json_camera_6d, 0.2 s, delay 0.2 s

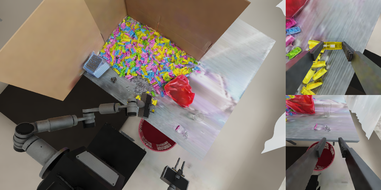R 254 439 1060, 46 -54 70, 82 56 -11, 31. L 77 105 1185, 46 24 86, -17 97 -18, 44. Camera 1232, 0 -16 -99
{"right": {"position": [0.254, 0.439, 1.060], "rotation": [0.327, -0.631, -0.704, 0.824, 0.555, -0.115], "gripper": 0.031}, "left": {"position": [0.077, 0.105, 1.185], "rotation": [0.872, 0.067, -0.486, -0.172, 0.969, -0.175], "gripper": 0.044}}

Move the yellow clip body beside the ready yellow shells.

{"right": {"position": [0.255, 0.439, 1.060], "rotation": [0.327, -0.631, -0.704, 0.823, 0.556, -0.116], "gripper": 0.030}, "left": {"position": [0.099, 0.128, 1.181], "rotation": [0.866, 0.058, -0.497, -0.155, 0.976, -0.156], "gripper": 0.028}}
